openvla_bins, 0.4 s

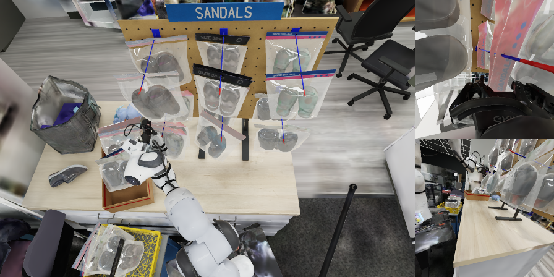R -273 -75 1220, 9 -72 69, 20 69 70, 67. Camera 1447, -6 -49 -87

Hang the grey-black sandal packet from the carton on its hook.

124 165 107 128 128 128 194
